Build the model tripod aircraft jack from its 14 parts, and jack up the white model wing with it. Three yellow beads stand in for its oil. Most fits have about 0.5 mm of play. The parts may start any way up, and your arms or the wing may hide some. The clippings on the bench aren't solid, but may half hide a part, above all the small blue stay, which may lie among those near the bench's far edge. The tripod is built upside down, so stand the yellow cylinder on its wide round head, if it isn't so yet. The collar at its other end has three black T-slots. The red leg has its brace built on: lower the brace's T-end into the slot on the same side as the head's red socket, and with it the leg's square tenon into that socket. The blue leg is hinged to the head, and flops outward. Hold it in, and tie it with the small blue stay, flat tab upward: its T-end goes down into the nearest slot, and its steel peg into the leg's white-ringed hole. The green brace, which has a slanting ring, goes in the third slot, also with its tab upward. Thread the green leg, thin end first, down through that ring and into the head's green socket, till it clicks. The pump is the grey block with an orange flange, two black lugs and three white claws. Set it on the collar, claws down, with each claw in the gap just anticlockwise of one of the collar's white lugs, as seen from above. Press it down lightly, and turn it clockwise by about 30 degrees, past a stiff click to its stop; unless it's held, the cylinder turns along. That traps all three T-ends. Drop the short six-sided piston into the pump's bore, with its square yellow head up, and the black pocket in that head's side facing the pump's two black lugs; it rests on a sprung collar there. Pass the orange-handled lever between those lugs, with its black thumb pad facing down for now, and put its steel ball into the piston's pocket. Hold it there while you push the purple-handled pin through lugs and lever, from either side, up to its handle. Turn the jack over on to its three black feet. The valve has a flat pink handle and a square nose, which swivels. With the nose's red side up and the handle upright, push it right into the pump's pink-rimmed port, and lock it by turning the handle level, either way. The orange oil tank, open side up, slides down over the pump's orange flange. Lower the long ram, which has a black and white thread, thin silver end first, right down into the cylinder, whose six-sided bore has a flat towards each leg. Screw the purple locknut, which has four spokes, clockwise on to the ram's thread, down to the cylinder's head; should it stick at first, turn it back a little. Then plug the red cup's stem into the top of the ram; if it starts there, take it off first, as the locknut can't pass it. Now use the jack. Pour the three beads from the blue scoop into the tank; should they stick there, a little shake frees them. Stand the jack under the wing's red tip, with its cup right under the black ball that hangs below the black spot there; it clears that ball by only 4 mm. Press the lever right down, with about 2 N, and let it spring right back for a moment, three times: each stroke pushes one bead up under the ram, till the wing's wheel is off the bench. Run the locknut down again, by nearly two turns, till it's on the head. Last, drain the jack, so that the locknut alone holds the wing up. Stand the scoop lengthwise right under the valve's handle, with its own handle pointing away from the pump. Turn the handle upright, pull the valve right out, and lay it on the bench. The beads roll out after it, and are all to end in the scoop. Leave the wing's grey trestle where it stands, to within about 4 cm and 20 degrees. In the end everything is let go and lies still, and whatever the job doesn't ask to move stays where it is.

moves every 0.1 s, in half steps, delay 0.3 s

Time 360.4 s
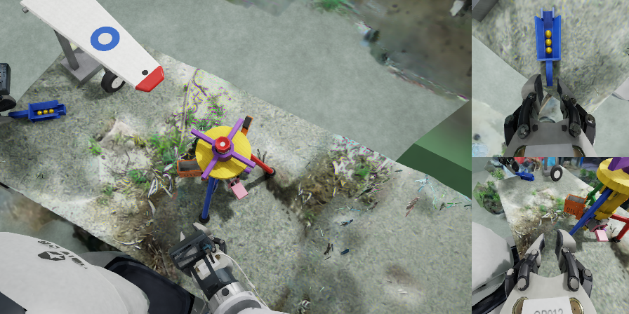C569 R477713293450535580585500553020e556629227 L370735365551586509517500401027e319626305

L505500504502500499474
L501498504500500500486
L502498503500500500489
L502498503500500500489
L501498502502500499489
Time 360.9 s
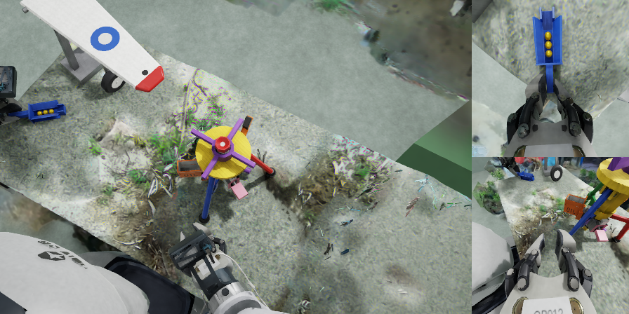C569 R477713293450535580585500553020e556629227 L372737365551585509517500402012e318631303

L501484502
L499470498
L499464498
L497466495
L497482495
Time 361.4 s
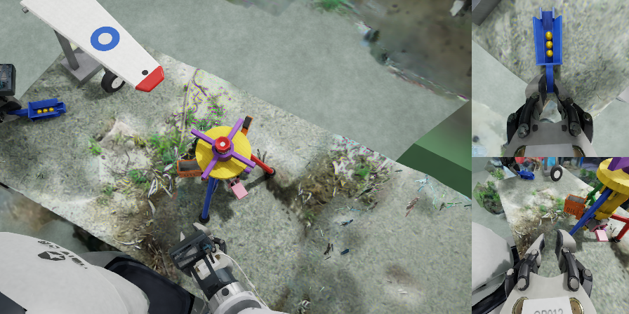C569 R477713293450535580585500553020e556629227 L372735366552585510518500402012e319629304

L497496495
L498502494
hold
hold
hold
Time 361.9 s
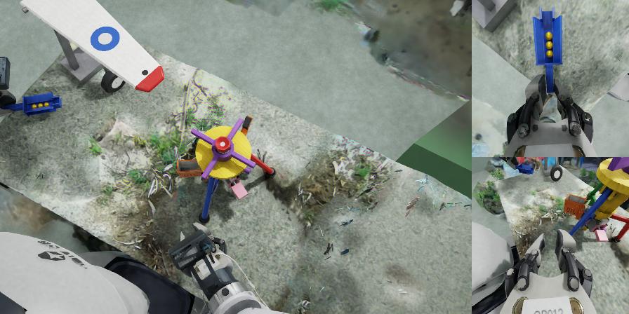C569 R477713293450535580585500553020e556629227 L372729366552585510517501401012e321619307

hold
L516488491
L532476482
L547470469498504501490
L555470463
L552474466
L552476466500504503490
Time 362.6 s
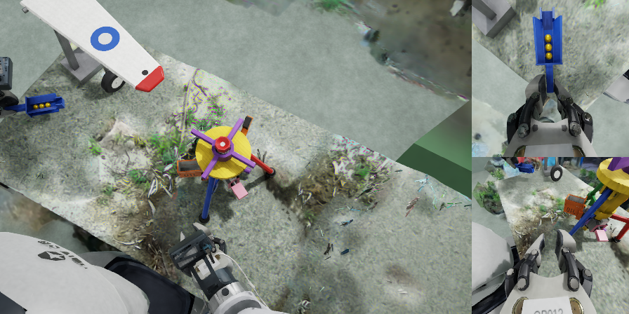C569 R477713293450535580585500553020e556629227 L376726363552585510518500402012e323614309

L555476463
L564472462500506500490
L544480476
L544482476
L552480470498502501490
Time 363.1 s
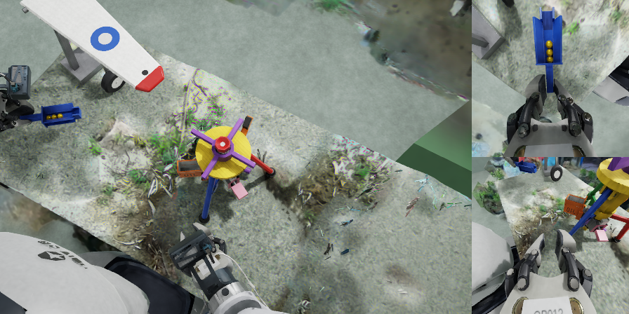C569 R477713293450535580585500553020e556629227 L389720354550586508516499401012e326605310

L565476461
L545482478
L545486473500504500490e490518497
L554484469e486530498
L571476462500504497490
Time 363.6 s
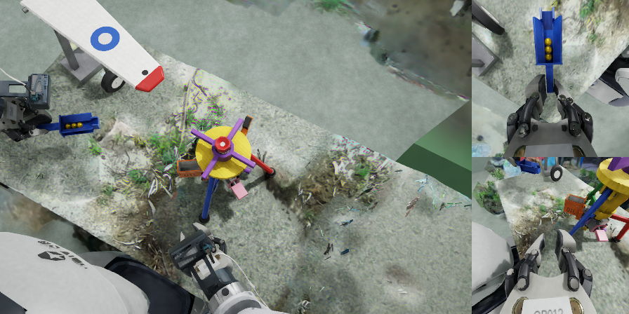C569 R477713293450535580585500553020e556629227 L401716347550586506514499401012e327604310

L549482475
L548484474499504498490
L555486471
L571480462
L543488474500504500490
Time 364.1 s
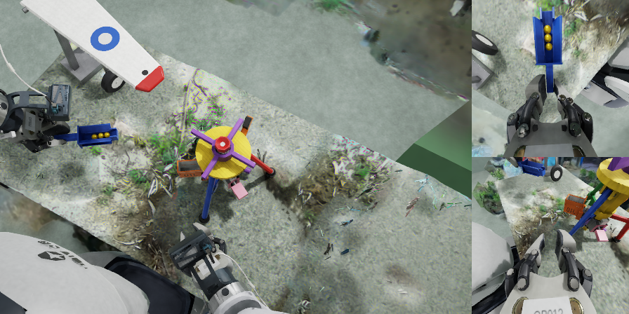C569 R477713293450535580585500553020e556629227 L413713340549587505512498401012e325610311

L540492474498506501490
L552490470498504501490
L552488470
L546492472
L543494477
